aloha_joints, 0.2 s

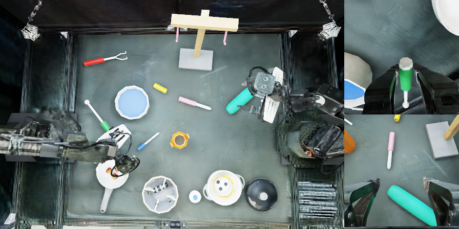R joints -39 -34 52 -153 -37 140, 135 -207 163, 16 62 -77, 97 -25 0, 64. L joints -9 -3 42 11 62 34, 9 233 48, 19 15 -97, -65 76 -1, 20. Camera -3 -5 843, 11 3 -99, 1 -100 -3
[-0.149, -0.052, 0.729, 0.191, 1.081, 0.598, 0.30, -0.689, -0.600, 0.909, -2.678, -0.653, 2.445, 0.99]

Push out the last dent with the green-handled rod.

[-0.144, 0.001, 0.747, 0.200, 1.035, 0.585, 0.00, -0.689, -0.600, 0.909, -2.678, -0.653, 2.445, 1.00]
